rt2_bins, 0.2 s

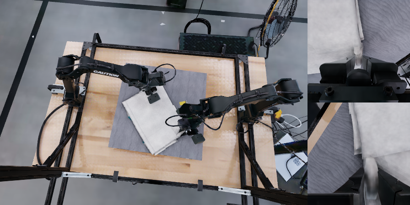R -136 -109 107, -42 40 -81, 85 48 -21, 12. L 87 55 109, 30 -26 -92, 86 50 14, 12. Camera -305 20 1022, 32 2 -95, 9 -100 1

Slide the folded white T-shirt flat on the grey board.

0 126 132 128 126 130 115 255 133 121 128 127 128 115 255
